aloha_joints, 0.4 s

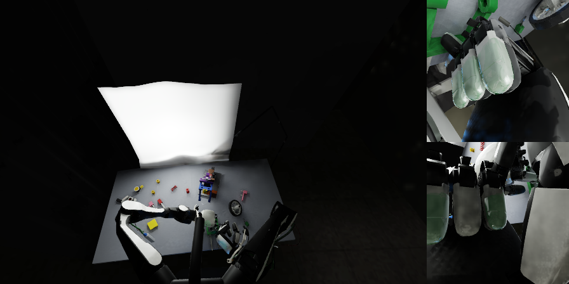R joints -102 -71 11 -4 93 150, 196 -150 186, 65 -17 -74, -32 -95 -6, 18, tips 44 92 63, 48 52 71, 19 76 -1, 32 72 -13, 47 73 -29. L joints 41 -76 52 84 -18 5, 204 -21 20, -50 -7 -87, 14 -99 1, 33, tips 14 -100 66, 19 -44 73, 9 -76 -4, 27 -74 -14, 44 -77 -30. Camera -43 -41 1200, 63 -2 -78, -2 -100 1
[0.713, -1.324, 0.909, 1.458, -0.318, 0.085, 0.35, 0.014, -0.100, 0.066, 0.019, -0.044, 0.073, 0.009, -0.076, -0.004, 0.027, -0.074, -0.014, 0.044, -0.077, -0.030, -1.785, -1.239, 0.188, -0.066, 1.629, 2.625, 0.19, 0.044, 0.092, 0.063, 0.048, 0.052, 0.071, 0.019, 0.076, -0.001, 0.032, 0.072, -0.013, 0.047, 0.073, -0.029]

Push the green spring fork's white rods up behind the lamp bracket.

[0.736, -1.347, 0.919, 1.421, -0.303, 0.132, 0.26, 0.015, -0.098, 0.066, 0.019, -0.045, 0.073, 0.009, -0.076, -0.004, 0.027, -0.074, -0.014, 0.044, -0.077, -0.030, -1.785, -1.239, 0.188, -0.066, 1.629, 2.625, 0.24, 0.044, 0.091, 0.063, 0.048, 0.053, 0.071, 0.019, 0.076, -0.001, 0.032, 0.072, -0.013, 0.047, 0.073, -0.029]
